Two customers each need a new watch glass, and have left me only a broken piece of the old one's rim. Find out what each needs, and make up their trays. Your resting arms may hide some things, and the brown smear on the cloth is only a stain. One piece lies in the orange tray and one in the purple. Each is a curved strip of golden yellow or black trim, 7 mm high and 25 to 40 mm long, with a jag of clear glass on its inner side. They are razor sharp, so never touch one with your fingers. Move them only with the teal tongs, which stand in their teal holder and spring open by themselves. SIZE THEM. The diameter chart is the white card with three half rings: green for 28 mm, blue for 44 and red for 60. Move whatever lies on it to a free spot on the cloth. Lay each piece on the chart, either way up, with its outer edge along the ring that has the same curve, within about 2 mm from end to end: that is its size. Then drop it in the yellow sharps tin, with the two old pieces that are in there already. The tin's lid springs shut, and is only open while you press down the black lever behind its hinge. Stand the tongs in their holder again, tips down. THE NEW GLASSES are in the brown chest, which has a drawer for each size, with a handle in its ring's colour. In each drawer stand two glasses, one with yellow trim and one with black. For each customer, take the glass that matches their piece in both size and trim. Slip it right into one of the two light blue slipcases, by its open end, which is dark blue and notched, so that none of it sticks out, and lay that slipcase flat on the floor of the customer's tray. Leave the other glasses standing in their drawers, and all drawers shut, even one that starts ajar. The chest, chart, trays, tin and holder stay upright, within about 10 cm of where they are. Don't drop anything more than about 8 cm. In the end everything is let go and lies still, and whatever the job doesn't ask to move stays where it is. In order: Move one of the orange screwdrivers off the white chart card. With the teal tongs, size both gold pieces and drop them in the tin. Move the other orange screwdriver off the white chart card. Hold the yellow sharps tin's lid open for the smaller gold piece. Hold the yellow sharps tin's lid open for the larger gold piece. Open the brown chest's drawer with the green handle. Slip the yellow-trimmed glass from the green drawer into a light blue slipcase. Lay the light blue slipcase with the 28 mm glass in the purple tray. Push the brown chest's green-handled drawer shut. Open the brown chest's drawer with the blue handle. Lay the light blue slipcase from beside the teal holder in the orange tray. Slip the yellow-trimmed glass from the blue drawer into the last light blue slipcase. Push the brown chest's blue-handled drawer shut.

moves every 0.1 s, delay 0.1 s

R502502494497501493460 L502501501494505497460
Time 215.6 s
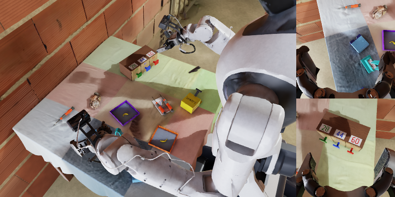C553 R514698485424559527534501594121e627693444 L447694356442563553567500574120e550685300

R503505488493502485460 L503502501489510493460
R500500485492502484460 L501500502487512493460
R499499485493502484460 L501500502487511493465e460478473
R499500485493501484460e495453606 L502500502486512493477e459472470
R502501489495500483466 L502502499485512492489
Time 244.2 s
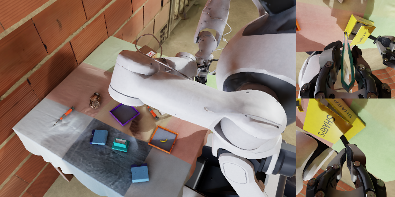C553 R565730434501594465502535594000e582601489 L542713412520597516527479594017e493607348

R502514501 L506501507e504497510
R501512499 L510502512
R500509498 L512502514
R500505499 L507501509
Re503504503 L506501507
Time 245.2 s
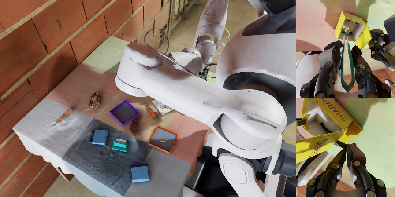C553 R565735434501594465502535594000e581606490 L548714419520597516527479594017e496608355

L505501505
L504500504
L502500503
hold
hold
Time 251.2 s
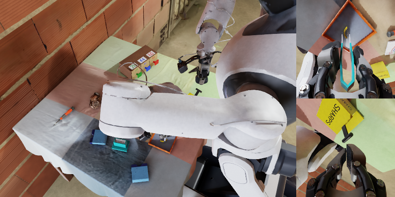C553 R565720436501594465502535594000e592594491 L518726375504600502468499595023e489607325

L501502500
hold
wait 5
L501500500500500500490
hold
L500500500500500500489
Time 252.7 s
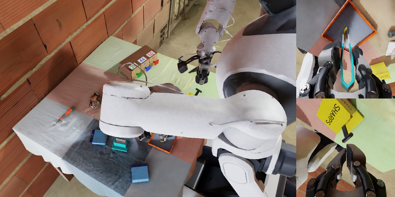C553 R565720436501594465502535594000e592594491 L518725375504600501468500595020e489606326

L499476518501510501490
L498489528501516501490
L499497534501519500490
L498499535501519500490
L499500535500519501490
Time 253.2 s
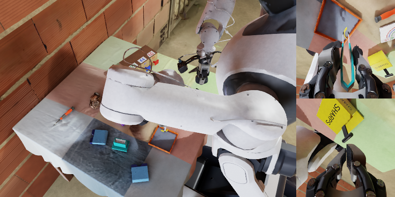C553 R565720436501594465502535594000e592594491 L519719388505600501494499600020e490603333

L499500535500519501490
L499500536501519500490
L498501535500518500490
L499501534500518500490e514493536
L499500535501518500490e518488538
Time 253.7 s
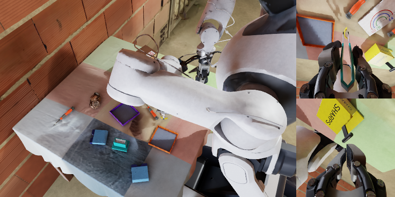C553 R565720436501594465502535594000e592594491 L520719405506600500528499596020e494604348

L495499534500519502490
L495500532500517502490
L497500521500510501490
L498501518500509501490e515493520
L498502518500511501490e517493522
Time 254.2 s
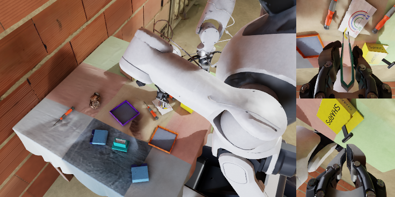C553 R565720436501594465502535594000e592594491 L521719418505600498552499585020e501601361

L496502518500511501490
L496501511500507501490
L497505506
L499508502
L499508501
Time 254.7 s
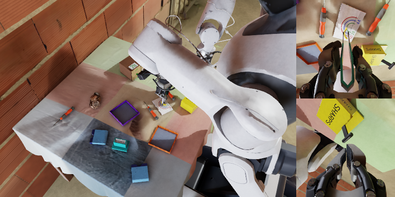C553 R565720436501594465502535594000e592594491 L520721423504600498561499579020e505601367

L499507501
L498507501
L499507501
L499507501
L499504501
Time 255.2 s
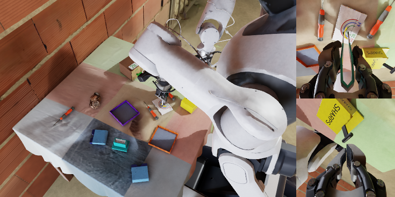C553 R565720436501594465502535594000e592594491 L520725423504600498561499579020e505604368

L498502500
hold
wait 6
L500501501
L499501501
hold
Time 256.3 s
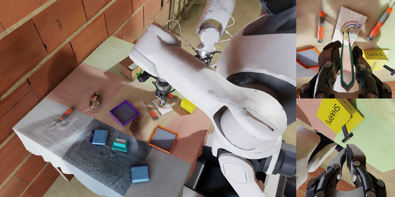C553 R565720436501594465502535594000e592594491 L519725424504600498561499579020e505605369

hold
hold
hold
L500501500500500500509
hold
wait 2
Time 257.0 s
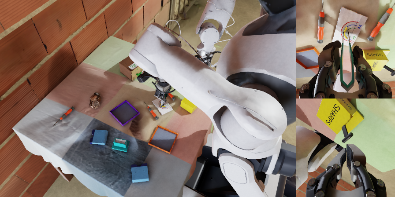C553 R565720436501594465502535594000e592594491 L519726424504600498561499579021e505605369

L500500500500500500509
hold
L500501500
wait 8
L500500500500500500490
hold
L500500500500500500489
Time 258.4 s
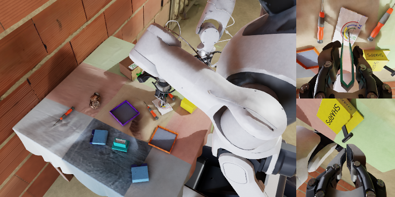C553 R565720436501594465502535594000e592594491 L519726424504600498561499579020e505605369

L500500500500500500490
L500500500500500500490
L500500500500500500491
R495501493 L501485500
R491503486 L501470499
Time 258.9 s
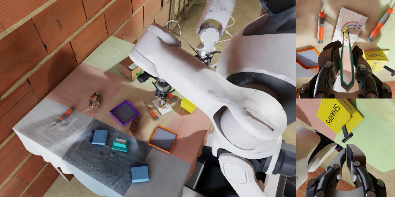C553 R565720435501594465503535594000e591594491 L520724423504600498561500579020e505604367

R490507484 L513470494503496497490
R492509486 L525479488506492494490
R494508490 L525488486504494494490
R497504495 L525492486504494494490
R499502499 L525494487505493494490
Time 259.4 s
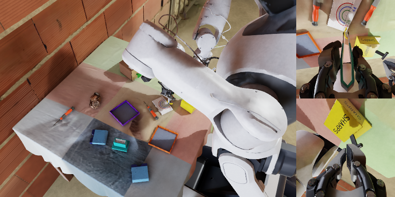C553 R561722430501594465502535594000e586598490 L528715419510599506553490584020e501598360

L526496486504494494490
L522497489503496495490
L518497491503497496490
L514497492502497497490
L512498494502497497490
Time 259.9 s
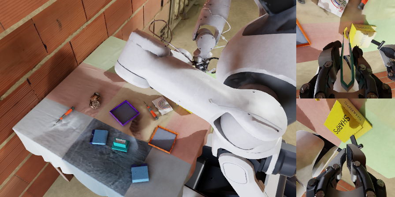C553 R561723430501594465502535594000e585598490 L537713414516598513545481588020e497599354

L510498496502498498490
L508498496501498498490
L508498496
L507498496501498498490
L508498497501498498490
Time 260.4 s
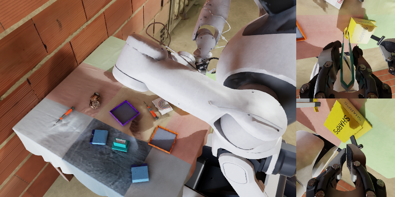C553 R561723430501594465502535594000e585598489 L541713412518597516541478589020e496599352

L506499497
L504499499
L502499500e497503496
Le497503496
hold
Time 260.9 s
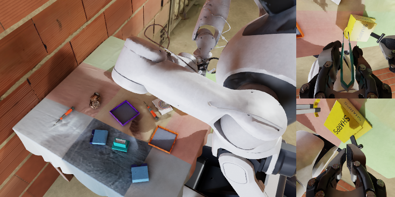C553 R561723430501594465502535594000e585598490 L542713412519597516540477589020e495600351

hold
hold
R503504503
R506508506501501499500
R509511508
R508511508
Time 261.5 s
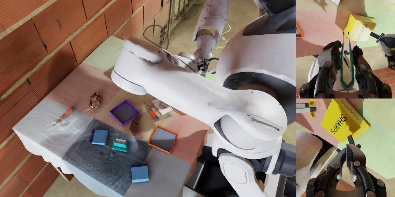C553 R563725432501594466503534594000e585599490 L542713412519597516540477589020e495601350

R508512507
R507512506
R506514505
R505515503
R503514501 L506501506
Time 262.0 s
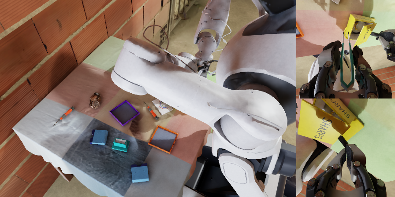C553 R565732434501594466503534594000e584603491 L542713412519597516540477589020e495601351

R502512499e499513503 L511502512
R501509498e500511503 L512502514
R501505498 L506501509
R501502499 L505501507
L506502507
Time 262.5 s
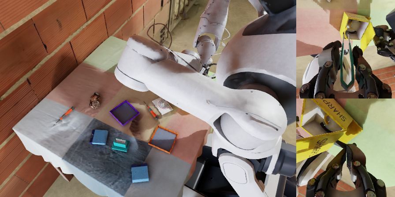C553 R565735434502594466503534594000e583608492 L546713416519597516540477589020e497603355

L506502508
L505501507
L504501506
L505501506e500506503
L504501506e500506503
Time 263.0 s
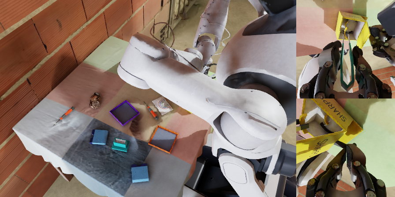C553 R565735434502594466503534594000e583608492 L548714419519597516540478589020e498604358

L504501505
L502501503
hold
hold
hold
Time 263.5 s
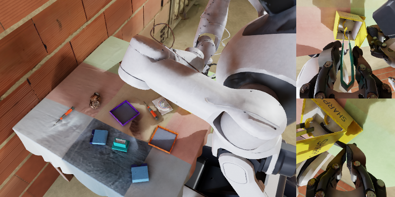C553 R565735434502594466503534594000e583608492 L550714420519597516540477589020e498606359

L500500501501500500509
hold
hold
hold
L500500500500500500509
hold
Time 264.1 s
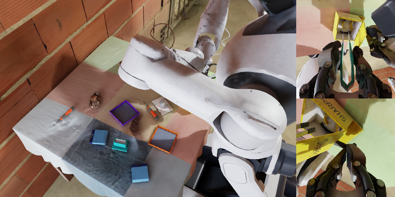C553 R565735434502594466503534594000e583608492 L550714420519597517540477589021e498606359

hold
hold
hold
hold
hold
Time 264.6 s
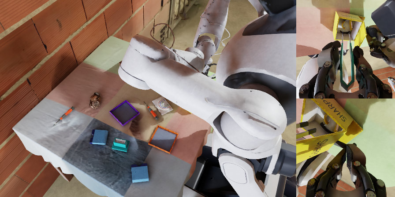C553 R565735434502594466503534594000e583608492 L550714420519597517540477589022e497605357

L490497489
L480495478
L480496480
L479497482499504501500
L474497480500509502500
L473498481500508502500e494491478
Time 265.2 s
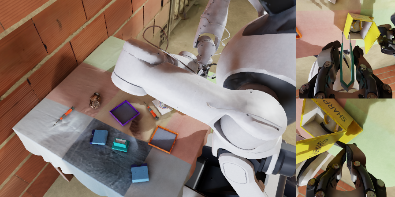C553 R565735434502594466503534594000e584607492 L540712411519597515547477585022e495601349

R500492501 L473500482499510502500e496492482
R500483501 L470501482499514503500
R499484501 L474500487499510503500
R495485498 L473500487499510503500
R493483495 L470501484499514503500
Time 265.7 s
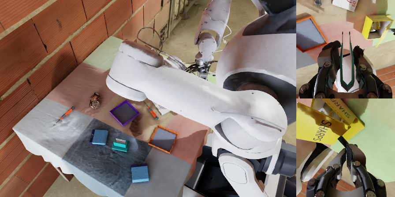C553 R566730434503594466504534594000e586603492 L529712403519598510565480573022e494595342

R492485494 L473501487499510503500
R491484495 L473500487500511503500e499494490
R490480496e510490501 L470500484500515504500e499494488
R490482496e510492501 L474501487499510503500
R479492503503505504500 L476500488499509502500
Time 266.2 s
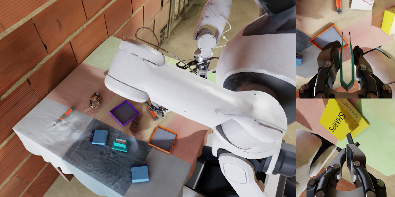C553 R563722431502594466504534594000e588600491 L516713395516599505581484557022e494591338

R469500511506510505500 L473500486500512503500
R467502512506510505500 L472500486500511504500
R468504511506509504500 L474501486499511503500
R465505512507510504500 L473501486499512503500
R465505512507510505500e493514501 L472500486499511503500e498500490
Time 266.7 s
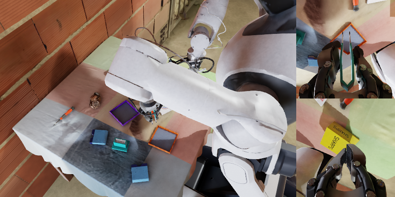C553 R548724438491597478520523595000e586602491 L505713388512599502592488537022e495589336

R466505512506510505500e494516502 L473500485499511503500e498501488
R465505511506511505500 L473500486500512503500
R465504512506510505500 L474501486500511502500
R466504510506510504500 L473500486499511503500
R465505512507511504500 L472500484499512503500
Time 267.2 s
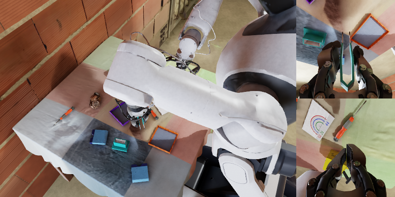C553 R531727445482598493537514592000e580608490 L493714380508600498599493515022e495588332

R465505510507510505500 L473500485500512503500
R466505511506510505500 L472501486500511503500
R465505511506510504500 L472500485499512503500
R466505512507510504500 L473500486499511503500e497504488
R466504511507510505500 L476500487500510503500e497505487
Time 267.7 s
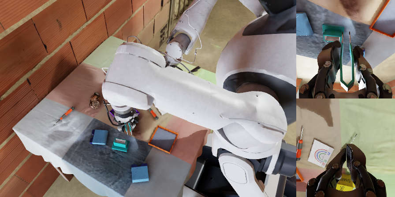C553 R514729452475596510553505585000e573614486 L480714372502600496600498492022e494588330

R468504510506509504500 L481501490501508502500
R472504508505508503500e481504483 L484500491500507502500
R477503506504506503500e482499482 L486500492499506501500
R481501506504504503500 L492500496
R483500506503504503500 L496500499
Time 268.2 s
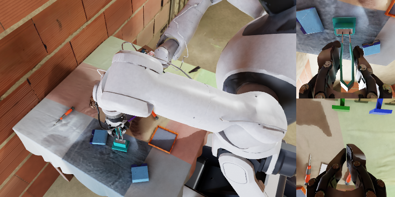C553 R502732456472594521564501577000e565618479 L473714368499600496598500480022e494589327

R487501504502504502500
R490501502502503502500e488493485
R491500501502502502500e487489484
R490497504503501501500
R490497505
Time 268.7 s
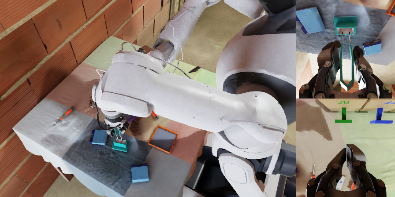C553 R498733458472593526568500573000e561617474 L473714368499600496598500480022e494589327

R491499503502502502500
R492500502e492495489
R496500499e493494490
R496497501
R497497501
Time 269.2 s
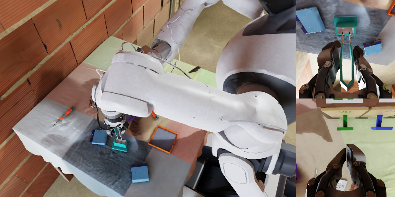C553 R496733459472592528569500572000e559616471 L473714368499600496598500480022e494590327

R497498500
R497498500
R497498500
R498498500
hold
hold
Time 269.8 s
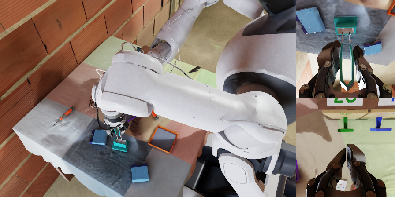C553 R496732459471592528569500572000e559616471 L473714368499600496598500480022e493590327

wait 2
R500500499500500500540 L500508500
R500500499500500500540 L499515500500500500509
R500500500500500500537 L500518500
R500500500500500500518e496494492 L500518500
R495504505500500500506e494497490 L500516501
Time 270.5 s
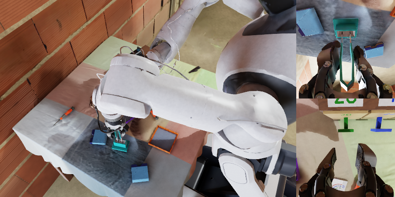C553 R496733458471592527570501572044e558616470 L473721368500600496598500480024e492594328

R490506510 L500514501
R489507512 L500511501
R495506505 L501506501
R496505504 L500502502
R496504504 Le499503497
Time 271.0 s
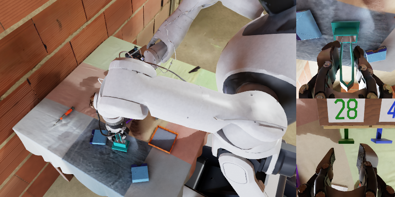C553 R492734462471591528569500572045e557616468 L473725368500600496598499480024e491597330

R496504505 Le499503496
R496504504
R496504504
R496504504e496500493
R496504504e496500493
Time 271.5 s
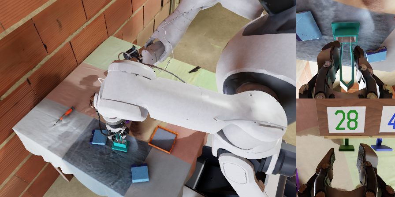C553 R489736464471592528569500572045e556617467 L473725368500600496598499480024e491598329

R498502503
R499500502
hold
hold
hold
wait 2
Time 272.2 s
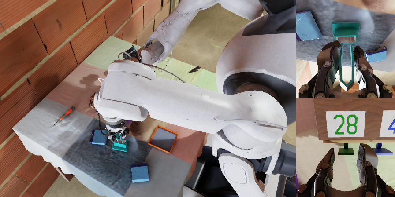C553 R489736465471592528569500572045e555617466 L473725368500600496598500480024e491598329

hold
hold
R500500500500500500460 L500500500500500500540
R500500500500500500460 L500500500500500500540
R499500500500500500467 L500500500500499500540
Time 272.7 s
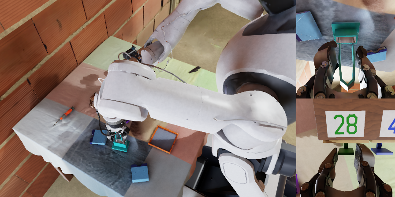C553 R489736465471592528569500572030e555617466 L473725368500600496598499480054e491598329

R500500500500500500471 L500500500500500501527
R500500500500500500471 L500500500500500501516
R500500500500500500471 L501500500500500500506
hold
hold
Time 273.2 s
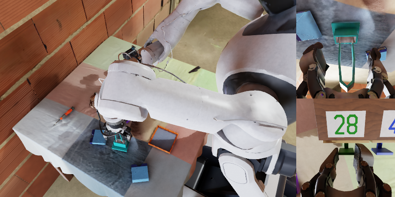C553 R489736465471592528569500572030e555617466 L473725368499600496598500480081e491598329

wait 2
R504500496
R509501492
R516501485
R520501480
R522501478 L500485499
R522501479 L500470498
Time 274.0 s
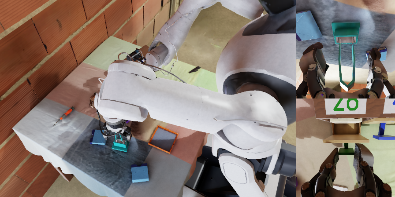C553 R496736459470591528569500572030e556616467 L473723368499600495598500481081e491596328

R515501485 L499474499
R513501488 L500475497
R513501487 L503470493
R515501486 L502464493e509481474
R509501491 L509477484500497500500e508488468
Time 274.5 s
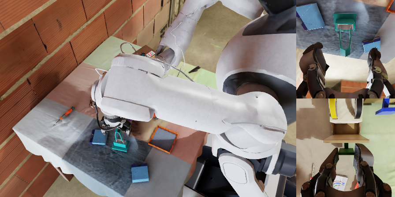C553 R502736452470591528569500572030e556615467 L473708365499600495598500481081e495587321

R504501496 L518491476501494500500
R502500499 L523499469500494500500
R502500499 L515499480500497499500
L514503481500496499500
Re497497495 L516508475500495500500
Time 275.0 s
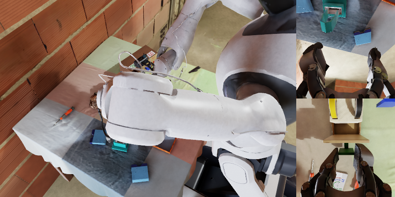C553 R503736451471591528569500572030e556615467 L480706356499600496599501490081e498584307

Re497496495 L522511468500494500500e507507467
L515506481500496500500e505506477
L513513485501496499500
L512522483500495500500
L517529476499493499500
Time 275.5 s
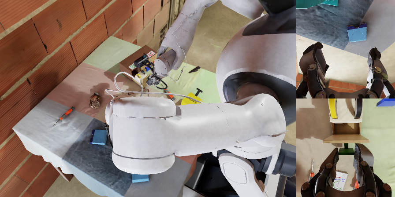C553 R503736451471592528569500572030e556614467 L487712345498600497600502499081e500587298

L512518485500496499500
L511519486500496499500
L510524486500496500500
L513526482499495499500
L511521485499496499500e498516492
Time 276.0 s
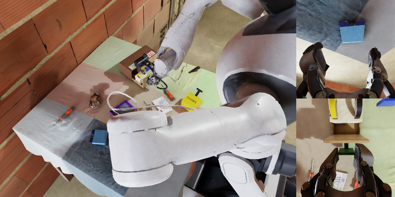C553 R503736451471592528569500572030e556614466 L492723338498600497600502507081e498594295

L506512491e499511493
L505510494500498499500
L503510495
L504510493500498500500
L503508494
